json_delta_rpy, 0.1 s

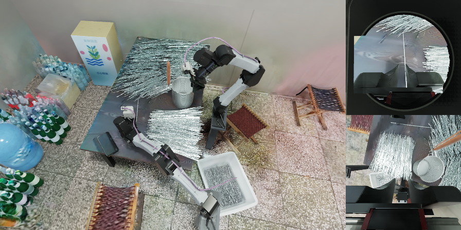R 193 -239 800, 59 22 -78, 34 -94 0, 39. L 543 -120 557, 19 -93 -31, -98 -20 0, 20. Camera 148 500 1594, 12 -56 -82, -98 -21 0

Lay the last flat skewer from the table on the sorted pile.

{"right": {"grip": 0.46}, "left": {"position": {"x": -2.5, "y": -1.5, "z": -0.9}, "rotation": {"roll": -0.3, "pitch": -0.3, "yaw": 0.4}, "grip": 0.25}}
